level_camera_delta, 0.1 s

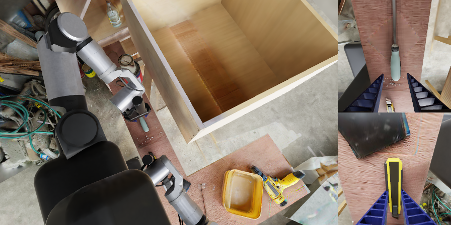R -54 968 6, 0 100 0, -86 0 -51, 25. L -143 906 243, -1 100 0, 90 0 44, 48. Camera 985, 0 96 29, 100 0 0

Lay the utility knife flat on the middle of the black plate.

R501494499500500500485 L500500500500500500501
